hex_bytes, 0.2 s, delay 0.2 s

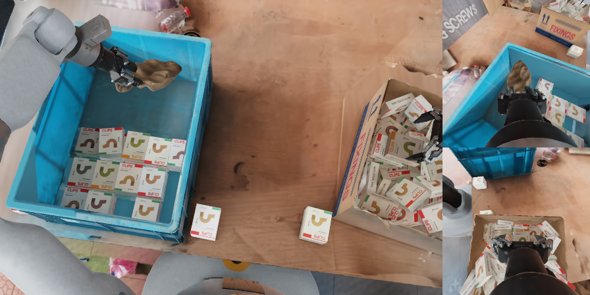R 479 939 360, -31 94 11, 33 0 94, 102. L -217 941 544, 45 88 14, 31 0 -95, 38. Camera 1177, 0 94 34, 100 0 0

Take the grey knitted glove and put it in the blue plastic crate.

7808278128008008000097AA7EE888800800800FFF
